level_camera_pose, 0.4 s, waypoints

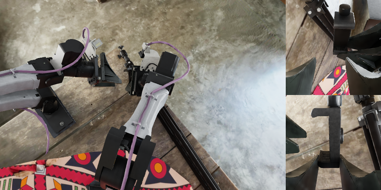R -40 781 291, -51 72 46, 85 50 17, 32. L -102 771 312, 83 53 16, 55 -83 -10, 49. Camera 893, 0 95 32, 100 0 0
R490695323449572546585550517032 L475693328583553516555417490049

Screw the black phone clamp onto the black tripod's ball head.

R490695323449572547585550517000 L477689330584551518553416489050
